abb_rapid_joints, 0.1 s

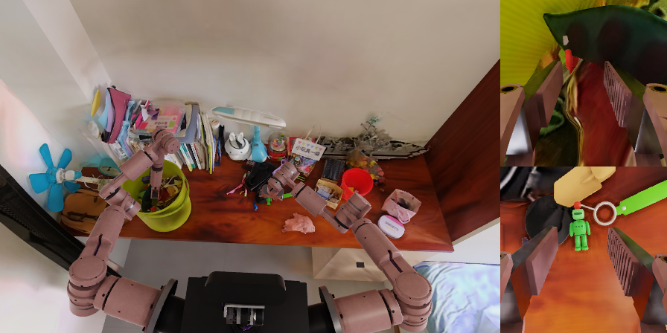R joints -25 97 50 -47 27 85 57, 501 -80 72, 32 0 -95, -12 -99 -4, 42. L joints -150 -74 132 -61 -57 123 -145, 419 419 174, -36 23 -90, 92 24 -31, 35. Camera -101 -16 1301, 53 3 -85, 5 -100 0
T_ROB_R: MoveAbsJ [-24.8,96.8,49.6,-47.1,26.9,85.5,57.0], vmax, fine, tool0;
T_ROB_R: g_MoveTo 41.8;
T_ROB_L: MoveAbsJ [-150.0,-74.0,132.4,-61.2,-56.9,123.2,-144.9], vmax, fine, tool0;
T_ROB_L: g_MoveTo 35.2;

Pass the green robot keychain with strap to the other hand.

T_ROB_R: MoveAbsJ [-25.2,96.7,49.2,-48.2,27.5,85.4,57.5], vmax, fine, tool0;
T_ROB_R: g_MoveTo 42.7;
T_ROB_L: g_MoveTo 35.8;
